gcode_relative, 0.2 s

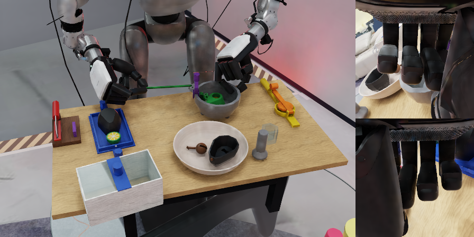R 35 -113 258, 24 94 -24, 95 -28 -12, 5, tips 5 105 211, -9 151 197, -14 78 131, -32 79 122, -51 87 115. L 84 149 233, 10 1 -99, -14 99 0, 8, tips -58 -106 196, -69 -154 184, -50 -79 119, -66 -78 108, -83 -83 96. Camera 949 -281 874, -76 22 -62, 28 96 0

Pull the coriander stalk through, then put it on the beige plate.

T1 G91 G1 X-0.7 Y0.9 Z0.1 A0.3 B0.4 C0.4 S0.0
T2 G91 G1 X0.0 Y0.0 Z0.0 A0.0 B0.0 C0.0 S0.0
